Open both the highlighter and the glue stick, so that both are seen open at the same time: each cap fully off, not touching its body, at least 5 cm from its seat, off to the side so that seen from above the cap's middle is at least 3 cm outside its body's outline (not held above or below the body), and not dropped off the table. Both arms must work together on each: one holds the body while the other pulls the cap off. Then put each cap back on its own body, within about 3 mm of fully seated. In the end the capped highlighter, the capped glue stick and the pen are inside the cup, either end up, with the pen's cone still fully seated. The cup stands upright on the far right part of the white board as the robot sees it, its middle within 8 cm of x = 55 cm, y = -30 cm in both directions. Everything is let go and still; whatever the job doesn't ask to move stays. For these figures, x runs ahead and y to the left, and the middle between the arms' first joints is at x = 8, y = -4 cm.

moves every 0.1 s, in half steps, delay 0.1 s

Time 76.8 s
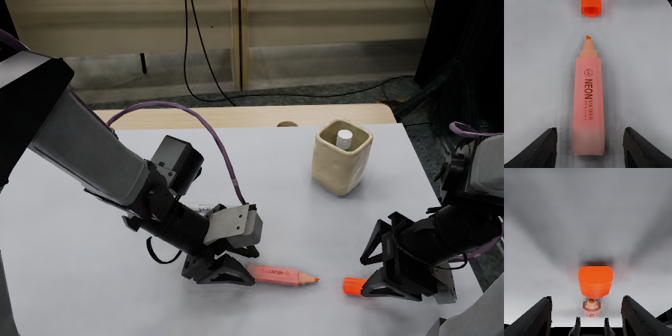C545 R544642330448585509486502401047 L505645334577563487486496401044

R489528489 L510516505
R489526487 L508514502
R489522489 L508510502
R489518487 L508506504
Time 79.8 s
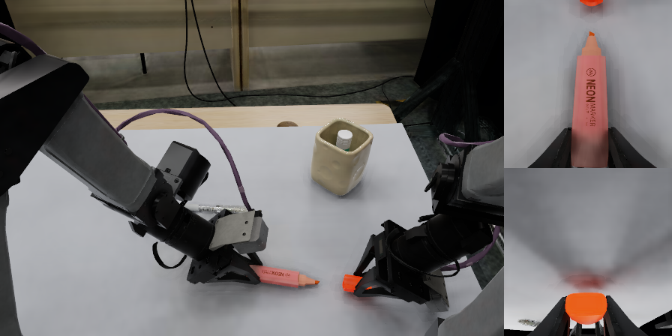C545 R541643328446584506487499401022 L507646332576564486486496401023

R487478511504500508490 L516464505
R494484510 L512470509
R499488510 L507474512
R501490510 L507474512506500496490
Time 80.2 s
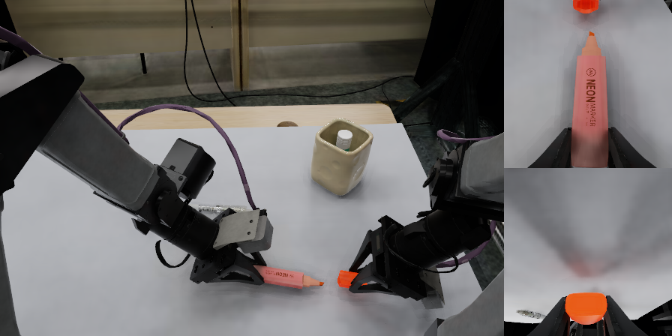C545 R540642328444583506487498401022 L508645332575564485485494401023

R501490510 L507474512506500496490
R501490510 L509474512506500496490
R501492510 L507476512506500496490
R502494506 L506486508
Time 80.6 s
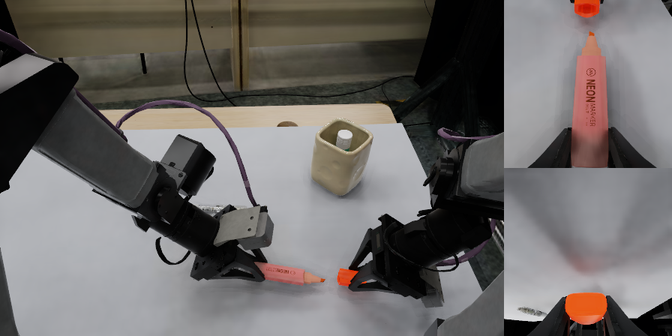C545 R540641329444582507487500401022 L509642333576563487485497401023

R502498504 L502496502
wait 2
R500500500 L502500502
L504500504
R494500502 L508500502
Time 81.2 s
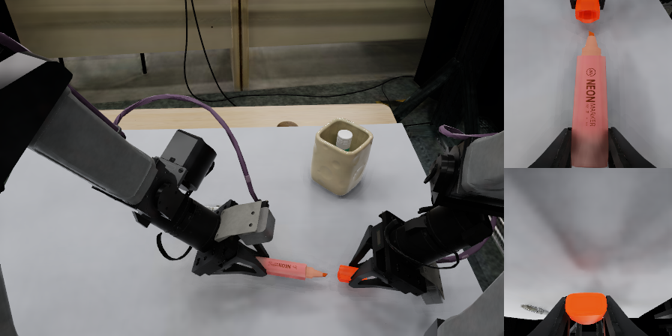C545 R540641329444582507486500401022 L509641334576563487485498401023

R488500501 L512502501
R484502501 L514504499
R482502503 L516504501
R480502503 L518504501
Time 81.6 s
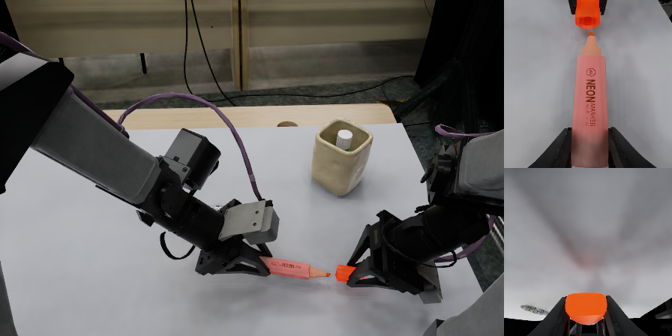C545 R539641330445583508486500401022 L510642334575565488487497401023

R476502501 L524500499
R472502499 L528498497502504494490
R468500496500498506490 L534494498502506492490
R468498494499498510490 L534492496503506490490
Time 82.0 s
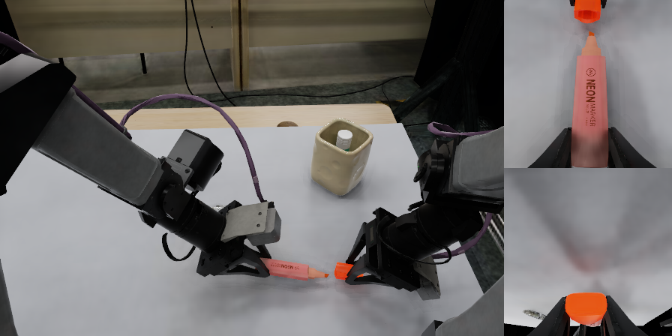C545 R539642331450586508485500401022 L510643334572568490490496401023

R468496494499496512490 L534490496503508488490
R468496494501496514490 L532486496503510484490
R468496494501496516490 L532486496503510484490
R468494494501496516490 L532484496503510482490
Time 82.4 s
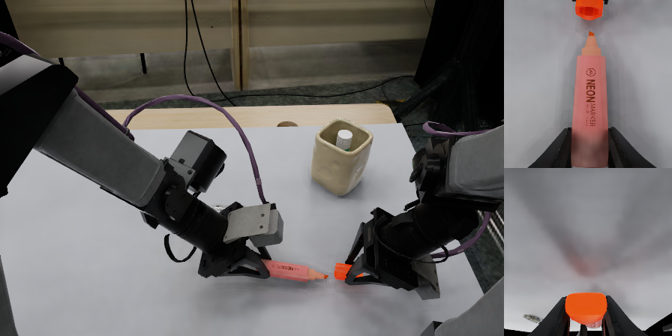C545 R539642331451587507484500401022 L510644334572569490491495401023

R468494494501496516490 L532484496503510482490
R468494492501494516490 L532484496503512482490
R468494492501494516490 L532484496503512484490
R468494494501494516490 L532484496503512484490
R476494493503494516490 L524484497503512484490
R484494491503494516490 L516484497503512482490
R487494489501494516490 L512484497503512482490
